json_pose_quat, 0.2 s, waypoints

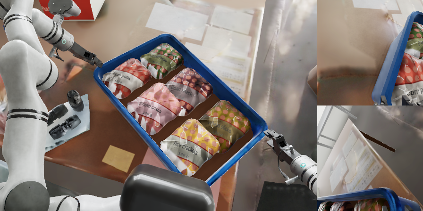R 372 -276 195, 68 35 -64, -40 -56 -73, 35. L 475 327 206, 25 -39 -89, -25 -91 33, 33. Camera 1 -2 952, 45 9 -89, 27 -96 3
{"right": {"position": [0.372, -0.276, 0.195], "rotation": [0.322, -0.839, 0.342, -0.273], "gripper": 0.035}, "left": {"position": [0.475, 0.327, 0.206], "rotation": [0.186, 0.966, -0.098, 0.149], "gripper": 0.033}}

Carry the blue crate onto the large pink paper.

{"right": {"position": [0.371, -0.276, 0.194], "rotation": [0.321, -0.839, 0.344, -0.274], "gripper": 0.036}, "left": {"position": [0.475, 0.329, 0.205], "rotation": [0.184, 0.967, -0.096, 0.149]}}
